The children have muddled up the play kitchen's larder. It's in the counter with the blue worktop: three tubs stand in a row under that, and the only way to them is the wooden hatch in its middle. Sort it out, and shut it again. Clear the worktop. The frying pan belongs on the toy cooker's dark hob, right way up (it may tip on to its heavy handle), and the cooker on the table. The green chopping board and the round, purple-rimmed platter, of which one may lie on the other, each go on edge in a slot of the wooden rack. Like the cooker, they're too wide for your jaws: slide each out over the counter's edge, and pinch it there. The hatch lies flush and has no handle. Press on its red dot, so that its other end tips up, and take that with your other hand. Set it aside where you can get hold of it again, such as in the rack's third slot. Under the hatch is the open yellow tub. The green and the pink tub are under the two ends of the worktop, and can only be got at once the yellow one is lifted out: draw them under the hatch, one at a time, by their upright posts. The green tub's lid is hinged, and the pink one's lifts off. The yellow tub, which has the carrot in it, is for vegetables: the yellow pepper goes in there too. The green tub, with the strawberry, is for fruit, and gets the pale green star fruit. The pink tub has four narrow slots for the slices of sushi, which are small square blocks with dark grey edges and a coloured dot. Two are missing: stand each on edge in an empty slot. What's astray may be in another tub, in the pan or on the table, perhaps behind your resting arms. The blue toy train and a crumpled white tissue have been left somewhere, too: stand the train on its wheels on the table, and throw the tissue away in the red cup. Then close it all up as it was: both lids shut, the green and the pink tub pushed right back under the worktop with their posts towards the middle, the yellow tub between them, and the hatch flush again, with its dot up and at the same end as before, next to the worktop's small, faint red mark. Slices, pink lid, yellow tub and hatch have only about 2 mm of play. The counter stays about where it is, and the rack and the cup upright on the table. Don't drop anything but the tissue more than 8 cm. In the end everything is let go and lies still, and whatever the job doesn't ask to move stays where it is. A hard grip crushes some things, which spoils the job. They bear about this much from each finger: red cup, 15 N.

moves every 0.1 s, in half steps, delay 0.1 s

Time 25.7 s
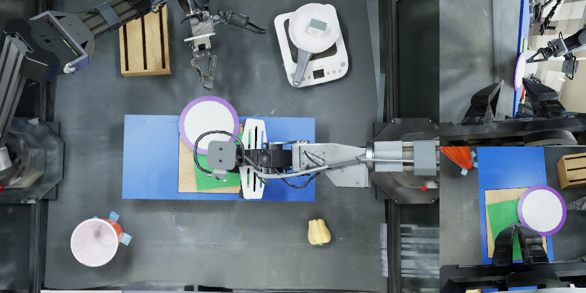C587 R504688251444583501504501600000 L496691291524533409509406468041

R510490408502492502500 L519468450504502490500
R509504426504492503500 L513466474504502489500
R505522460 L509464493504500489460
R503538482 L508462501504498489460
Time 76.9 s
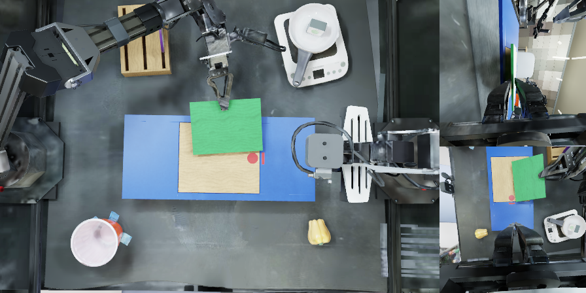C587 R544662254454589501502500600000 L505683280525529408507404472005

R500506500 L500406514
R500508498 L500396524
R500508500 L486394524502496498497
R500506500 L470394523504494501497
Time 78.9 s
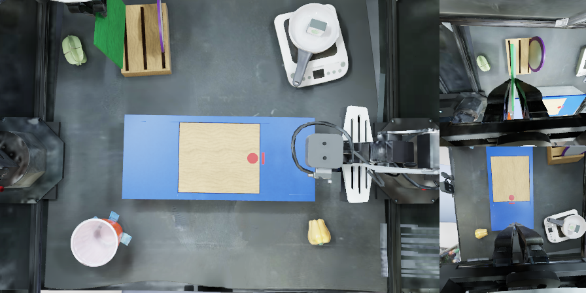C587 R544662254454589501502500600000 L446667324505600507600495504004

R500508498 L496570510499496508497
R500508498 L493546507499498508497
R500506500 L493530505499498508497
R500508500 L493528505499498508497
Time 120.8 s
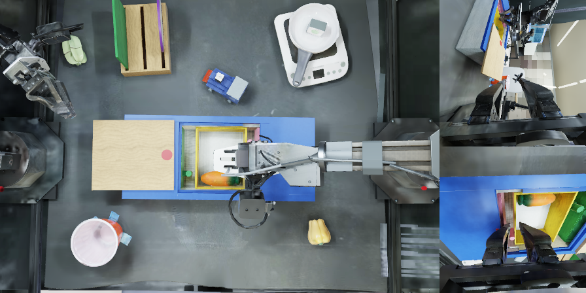C587 R518700255499600500400499502019 L431669274571519432513402486030

R502516498
R506510499501500496482
R506508501501502496482
R504506499500500498494
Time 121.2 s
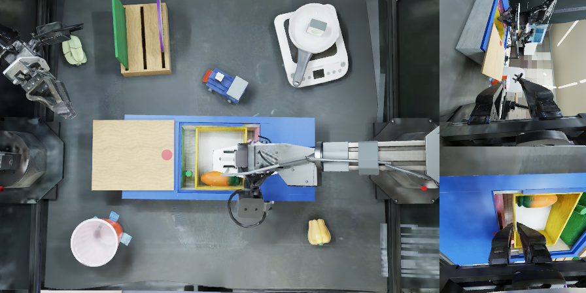C587 R518702255499600500400499502005 L431669274571519432513402486030

R504506499
R504506501
R504506501
R504506499
R504506499
R504492501
R504478501
R504466499
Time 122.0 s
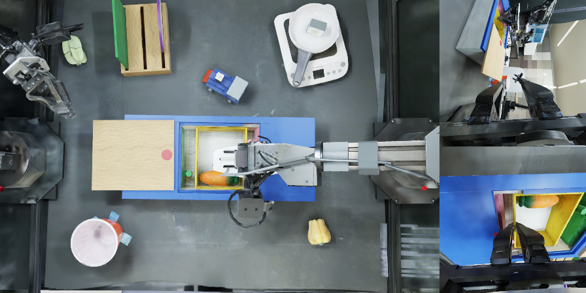C587 R518702255499600500400499502004 L431669274571519432513402486030

R502454500
R502434500
R504418503
R504406501
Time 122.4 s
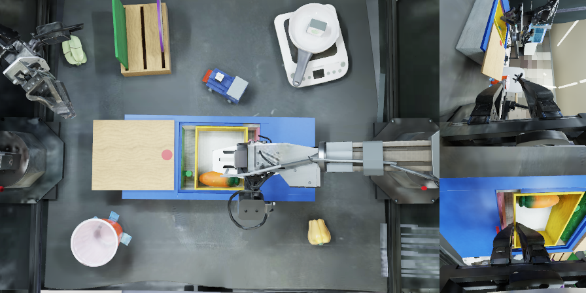C587 R518696255500600500400500501004 L431669274571519432513402486030

R504402503
R502394500
R502388500
R502394486
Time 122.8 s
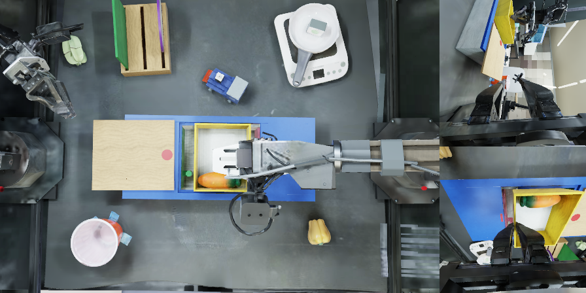C587 R519682255502600500400502502004 L431669274571519432513402486030

R495402469
R496432442
R496458418499498506497
R498476408499496506497
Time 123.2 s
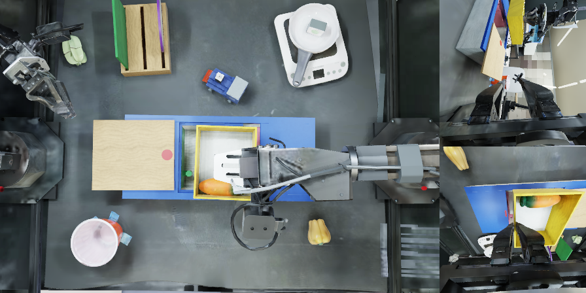C587 R520670250503600501400503504004 L431669274571519432513402486030

R497480437499498506497
R494486438499498506497
R494490432
R496492416
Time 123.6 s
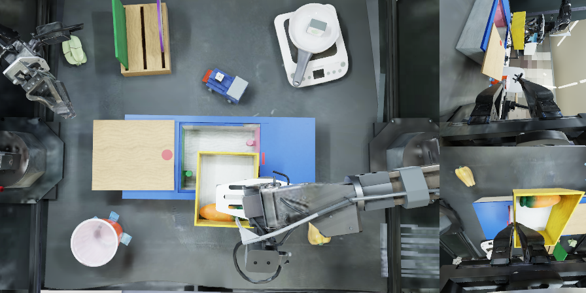C587 R521669238502600500400502504004 L431669274571519432513402486030

R497492433499496504497
R495492434499496504497
R494492430
R496494416
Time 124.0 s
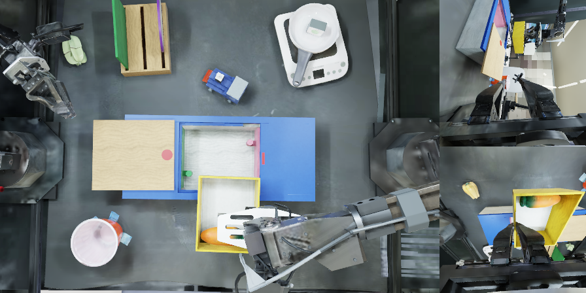C587 R521669226502600501400502504004 L431669274571519432513402486030

R497492433499496504497
R496506438499496504497
R494522438
R493520448
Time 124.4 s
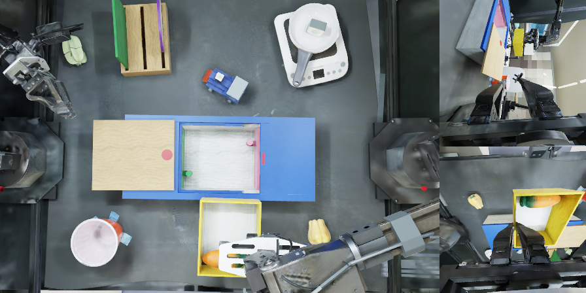C587 R522671215502600501400502504004 L431669274571519432513402486030

R493534460497496506497
R492552474497498506497
R494552487
R497560491
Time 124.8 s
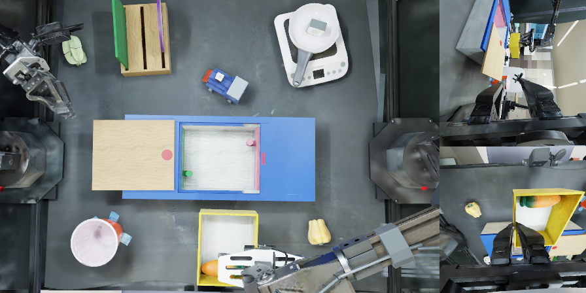C587 R521679209501600501400501503004 L431669274571519432513402486030

R499566494
R497566493
R499558494
R497548493
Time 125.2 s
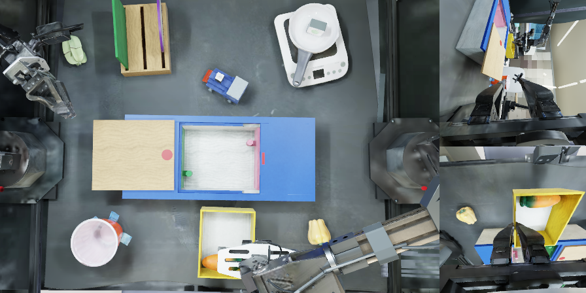C587 R521691209501600500400501504004 L431669274571519432513402486030

R497540493
R499534494
R499526496
R499514496
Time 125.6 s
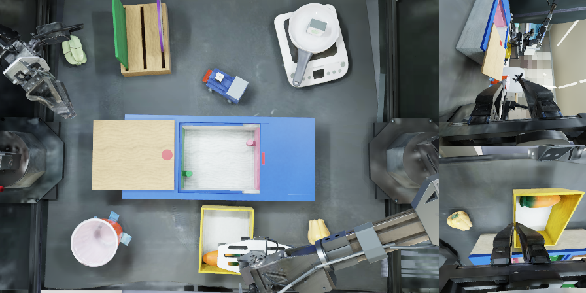C587 R521699209501600500400501504004 L431669274571519432513402486030

R499510494
R499512494
R497514493
R497514493
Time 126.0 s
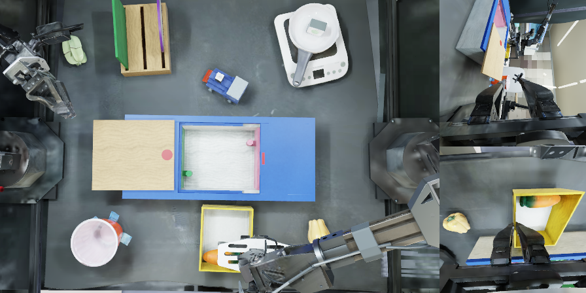C587 R521701209501600500400501504004 L431669274571519432513402486030

R499514494
R499508494
R499504494
R501502496
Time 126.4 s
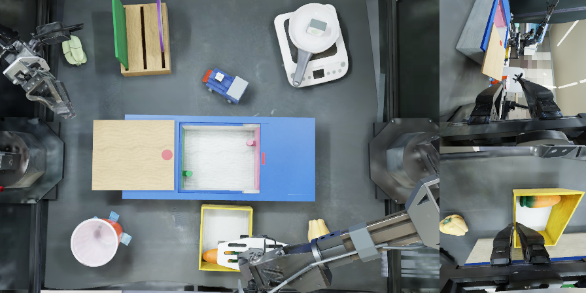C587 R521703209501600500400501504004 L431669274571519432513402486030

R501502496
R499500496
R501500496
R499500496
R501502494
R501500496
R501500494
R501502496
R501500496
R501500496
R501500496
R499500496
R501502494
R501500496
R501500496
R501500496
R501500496
R501500496
R501500496500498500515
R501500496500498500515
R501500496500498500512
hold
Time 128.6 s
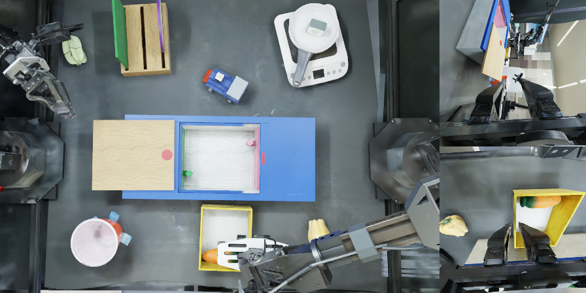C587 R521704209500600500400500504017 L431669274571519432514402486030

hold
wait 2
R500462498
R504426499
R527422499497496504511
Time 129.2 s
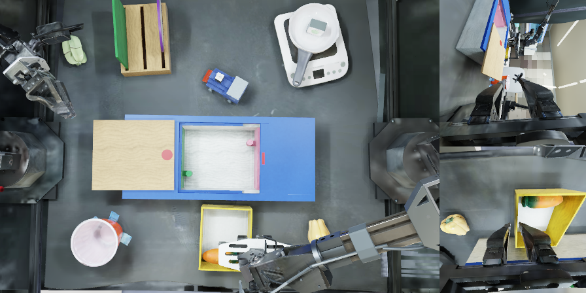C587 R522702209502600501400502503018 L431669274571519432514402486030

R549436498497494508511
R567456497497492506506
R573474500499492504515
R571484502500494502514
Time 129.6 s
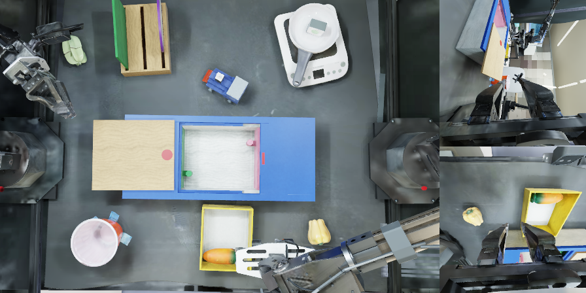C587 R531694209501600501400501499032 L431669274571519432514402486030

R570488504500494502508
R570492504
R570492504499496504514
R570494504500494502514
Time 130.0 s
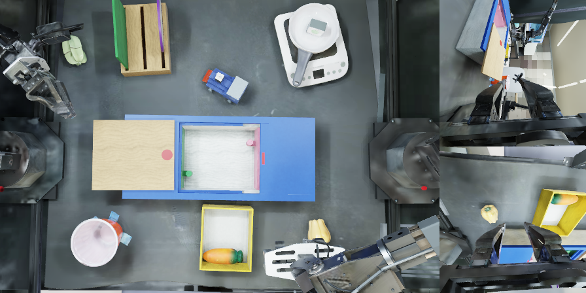C587 R544692209501600501400501495046 L431669274571519432514402486030

R566494503500494502508
R558496504
R546496502500498502500
R532508503
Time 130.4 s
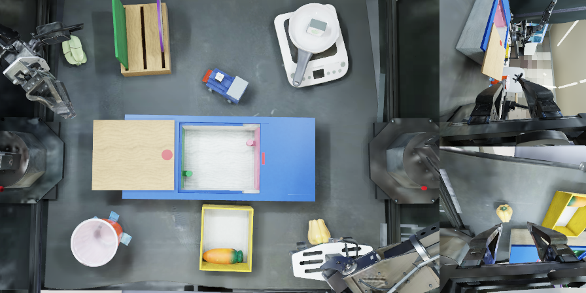C587 R556692209500600500400500491057 L431669274571519432513402486030

R520518503500498500500
R511520504
R508518503
R510516502
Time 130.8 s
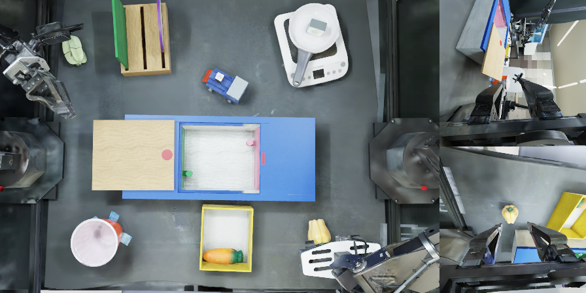C587 R560694210500600500401500490057 L431669274571519432513402486030

R508516499
R510516500
R508514499
R504508501
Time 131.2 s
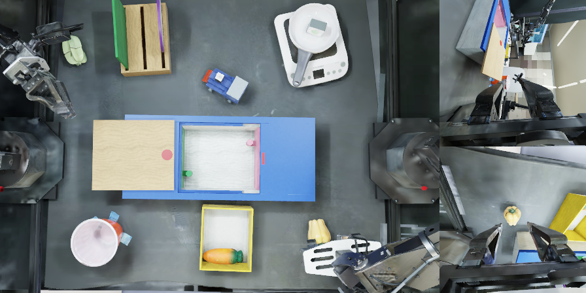C587 R561697210500600500401500489057 L431669274571519432513402486030

R502506500
hold
hold
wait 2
R504518501
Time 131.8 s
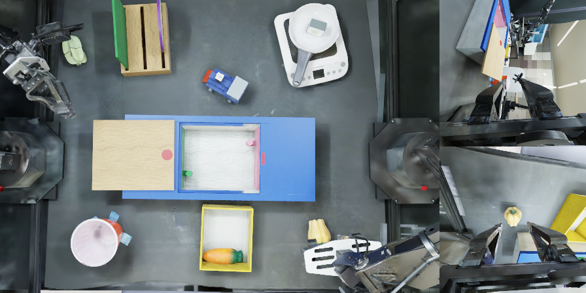C587 R562697209500600500401500489057 L431669274571519432513402486030

R508534499
R508544499
R504546499
R502548502
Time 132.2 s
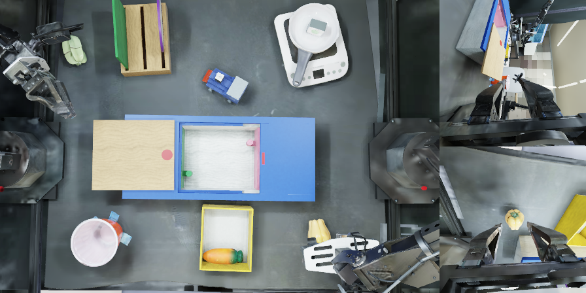C587 R563702209500600500401500490057 L431669274571519432513402486030

R500548502
R500530502
R500514502
R499506504502500500460
